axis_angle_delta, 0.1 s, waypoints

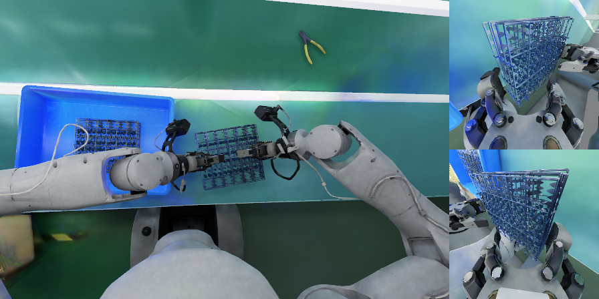R 309 -176 144, -8 62 -78, 10 -77 -63, 95. L 289 -57 144, 10 -69 -71, 11 -70 70, 87. Camera 295 -2 838, 3 -14 -99, -1 -99 14

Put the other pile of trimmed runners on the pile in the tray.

right position: 0.0 3.8 0.2; rotation: -0.21 -0.09 0.97 4.5; gripper: 9.3
left position: 0.4 3.2 0.3; rotation: -0.09 -0.15 0.98 3.4; gripper: 8.6
